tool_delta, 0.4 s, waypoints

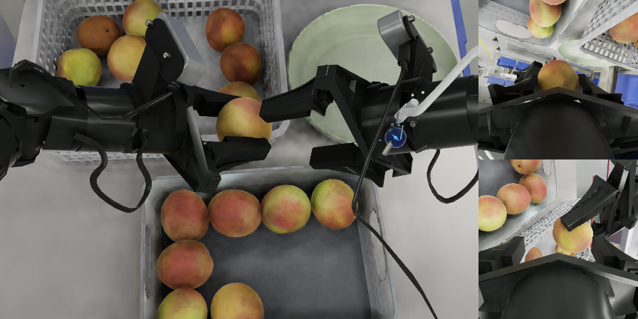R 48 558 323, -81 56 19, -54 -83 12, 79. L -7 570 339, 83 50 24, -38 20 90, 50. Camera 726, -2 88 47, 100 2 0

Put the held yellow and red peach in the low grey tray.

R499512494496499500501 L501495506505499497495
